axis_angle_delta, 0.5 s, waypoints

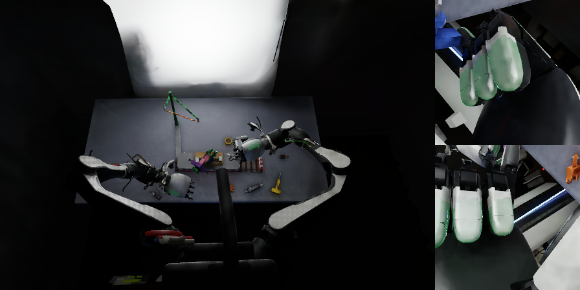R 385 -92 166, 13 34 -93, 60 -77 -20, 84, tips 25 124 70, 31 14 81, 15 70 -3, 30 67 -19, 44 66 -31. L 217 164 43, 0 -1 -100, -25 -97 1, 63, tips 5 -119 87, 4 -32 91, 16 -80 19, 36 -79 13, 54 -79 7. Camera -132 25 1203, 46 -3 -89, -1 -100 2

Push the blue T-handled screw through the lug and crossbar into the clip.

right position: 0.0 0.0 0.0; rotation: -0.92 0.21 0.34 0.1; gripper: 9.0; thumb: 0.0 0.0 0.0; index: 0.0 0.0 0.0
left position: 1.1 -1.8 7.7; rotation: -0.03 -0.09 -1.00 20.4; gripper: 1.9; thumb: 0.0 0.0 0.0; index: 0.0 0.0 0.0
